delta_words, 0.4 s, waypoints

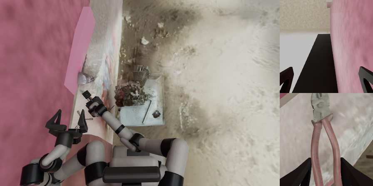R -359 1055 415, -47 71 52, 74 0 67, 39. L -284 604 191, 0 10 100, -100 -2 0, 89. Camera 1707, -1 91 41, 100 1 0

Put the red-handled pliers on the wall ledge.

R near 1 tipnear 1 open 15 L right 0 open 1
